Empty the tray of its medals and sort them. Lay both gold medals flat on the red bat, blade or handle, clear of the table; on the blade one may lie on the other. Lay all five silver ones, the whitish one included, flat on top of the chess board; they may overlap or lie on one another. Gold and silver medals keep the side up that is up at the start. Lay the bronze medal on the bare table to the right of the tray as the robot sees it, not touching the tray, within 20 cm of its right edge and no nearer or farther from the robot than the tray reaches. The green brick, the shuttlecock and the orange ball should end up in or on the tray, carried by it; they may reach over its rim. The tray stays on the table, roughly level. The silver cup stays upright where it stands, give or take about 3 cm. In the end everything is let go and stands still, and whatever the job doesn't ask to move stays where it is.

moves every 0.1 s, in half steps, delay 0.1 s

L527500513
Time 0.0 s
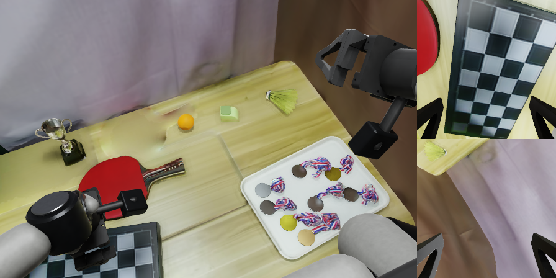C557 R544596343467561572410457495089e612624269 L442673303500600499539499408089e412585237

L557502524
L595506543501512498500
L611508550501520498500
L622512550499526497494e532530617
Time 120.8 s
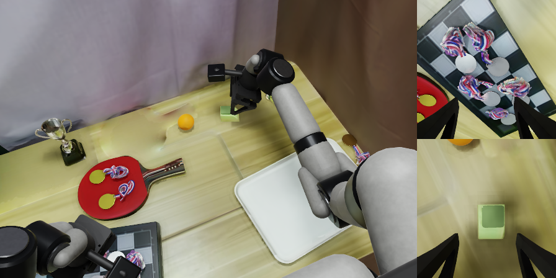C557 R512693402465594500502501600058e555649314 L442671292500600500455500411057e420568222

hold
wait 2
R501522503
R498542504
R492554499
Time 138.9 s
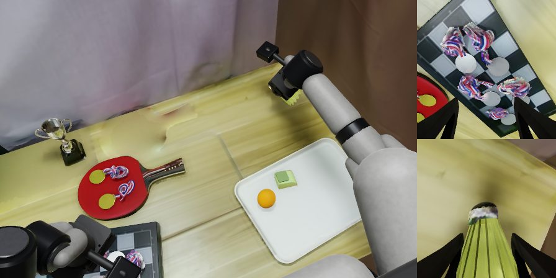C557 R546690415488591540568477570048e575640316 L442671292500600500455500411057e420568222

R499510491
R499506493
R498506495
R502504496
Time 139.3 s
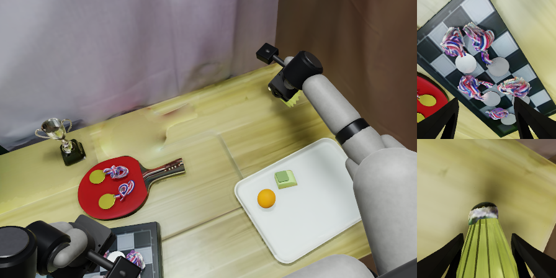C557 R546691414488591539568479570048e575640315 L442671292500600500455500411057e420568222

R502502496
hold
hold
hold
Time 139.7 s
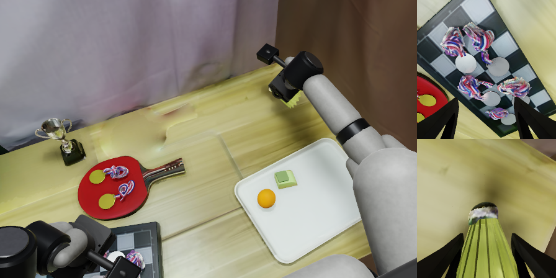C557 R546691414488591539568479570048e577640315 L442671292500600500455500411057e420568222

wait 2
R502484468500494500500
R507466436500490500500
R524470406501486498500
R538482388500486496500
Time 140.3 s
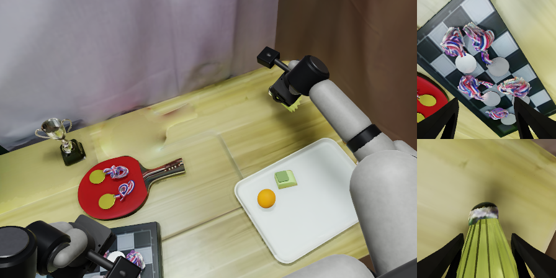C557 R547685403484591539563479574048e585641307 L442671292500600500455500411057e420568222

R544504373497486497500
R545516371497484497500
R546524383497486497500
R541532391494486498500
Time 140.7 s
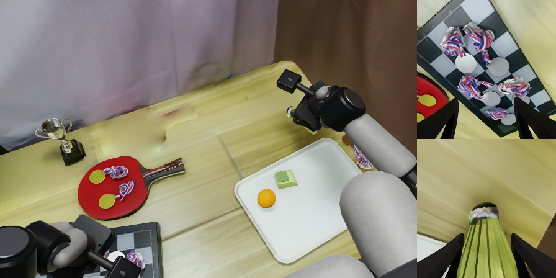C557 R556683380482591538556477580047e599644289 L442671292500600500455500411057e420568222

R530530422496490498500
R520526447496492498500
R521532448497492501500
R536538444502490501500
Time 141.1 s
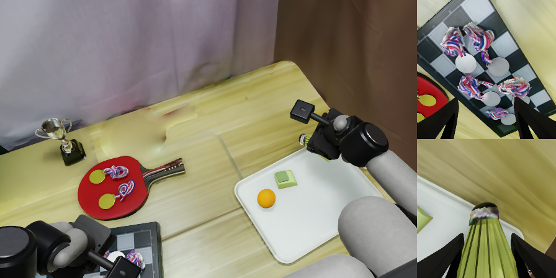C557 R562688368479591536551479583047e604644272 L442671292500600500455500411057e420568222

R533558447499492497500
R523566455496496500500
R514548482
R510534498
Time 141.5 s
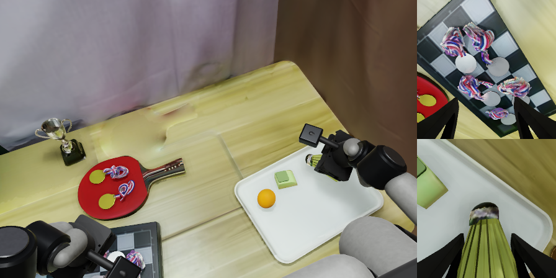C557 R566699359478592533546481586047e607642263 L442671292500600500455500411057e420568222

R505518504503500499530
R508504508503502497530
R507500509503502497518
R506498507e493510495
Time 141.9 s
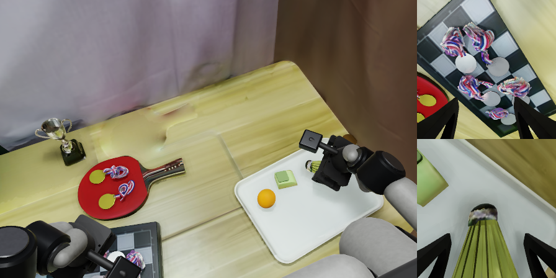C557 R566702358477592532546481587075e607643262 L442671292500600500455500411057e420568222

R508498508e493508495
R503496508
R501496507
R500496504
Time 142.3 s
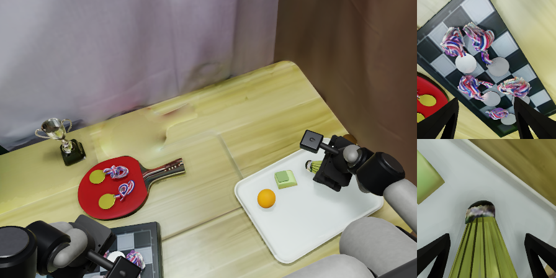C557 R567702359479592533547480586075e606644262 L442671292500600500455500411057e420568222

hold
hold
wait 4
R499484502502500501509
R501470503502502501509
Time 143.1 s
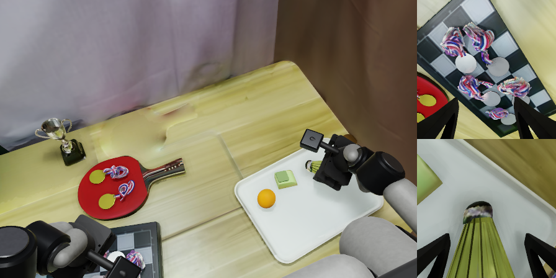C557 R567701359479592534547479586079e606643262 L442671292500600500455500411057e420568222

R499456502502514505505
R498456499502524510500
R495448507508530512500
R496448509507532509500
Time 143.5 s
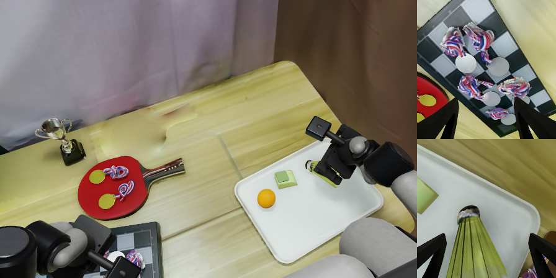C557 R568689362479588543562478575084e608641264 L442671292500600500455500411057e420568222

R495460507503528508500
R495462513503524508500
R496470516505512504500
R495486507
